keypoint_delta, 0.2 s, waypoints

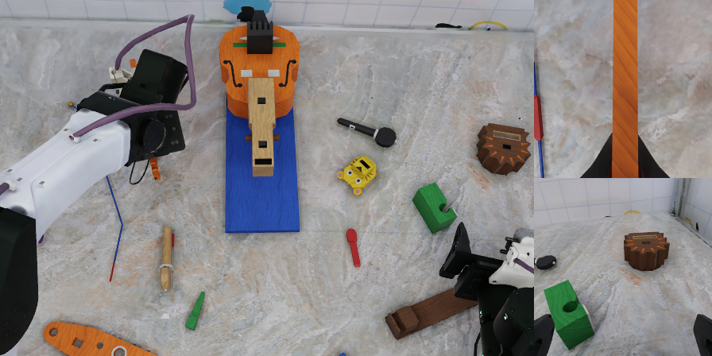R 338 756 306, 17 24 96, 98 6 -19, 92. L -167 775 478, -13 86 49, 96 0 26, 9. Camera 841, 2 88 47, 100 -2 0

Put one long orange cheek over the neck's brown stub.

R490493503496524477417538510 L502488489543495500561502510
